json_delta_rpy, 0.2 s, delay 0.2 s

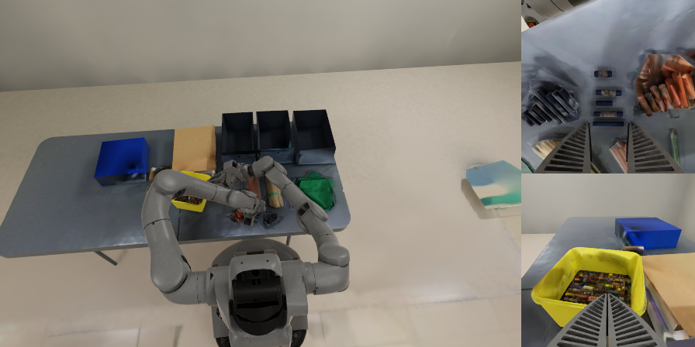R 592 211 124, 8 89 -45, 100 -9 1, 0. L 484 -27 24, 39 -15 -91, 34 94 0, 50. Camera -184 -6 1325, 56 -3 -83, -7 -100 -1

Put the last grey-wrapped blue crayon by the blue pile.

{"left": {"position": {"x": -1.9, "y": 1.6, "z": 13.6}, "rotation": {"roll": -0.2, "pitch": -0.1, "yaw": 0.1}}}
